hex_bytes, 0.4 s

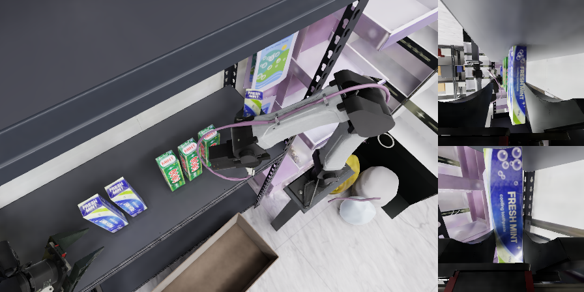R 97 641 454, 9 50 86, -99 -2 12, 46. L -324 702 96, 48 70 52, -73 0 68, 63. Camera 795, 0 88 47, 100 0 0

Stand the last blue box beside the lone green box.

800804803800800800F9A8087F97FF7FE8097FA456
